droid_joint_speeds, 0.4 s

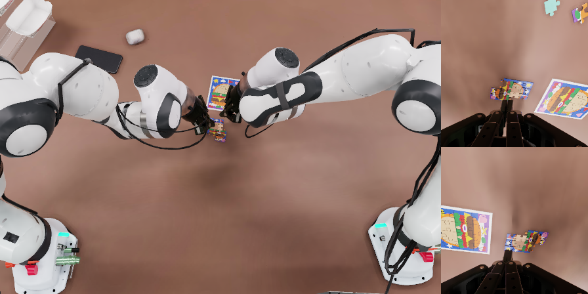R joints 23 29 29 -125 27 169 110, 380 -14 60, -2 42 -91, -100 -3 1, 0. L joints -30 26 -27 -130 -41 174 -103, 348 29 61, 1 -43 -90, 100 3 0, 0. Camera -187 17 1302, 34 -1 -94, -3 -100 0

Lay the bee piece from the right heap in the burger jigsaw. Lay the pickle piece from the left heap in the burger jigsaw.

[0.01, -0.01, -0.01, 0.00, 0.02, -0.01, -0.01, 1.00, 0.02, 0.00, -0.02, 0.00, 0.04, 0.01, -0.03, 1.00]
